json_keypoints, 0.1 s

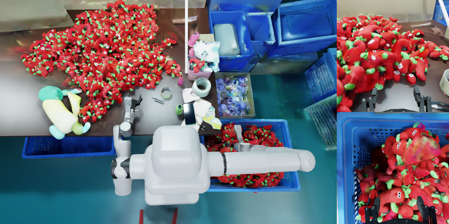R 150 -443 -87, 30 -5 -95, -4 -100 4, 69. L 466 236 134, 96 -13 -27, -14 -99 -3, 70. Camera -23 40 1227, 32 -2 -95, -5 -100 1
{"right": {"points": [114.1, -437.6, 27.5, 151.6, -398.6, -88.6, 148.3, -487.8, -85.2]}, "left": {"points": [351.2, 251.2, 165.7, 459.5, 191.4, 132.2, 472.1, 280.5, 134.8]}}

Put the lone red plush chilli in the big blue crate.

{"done": true}
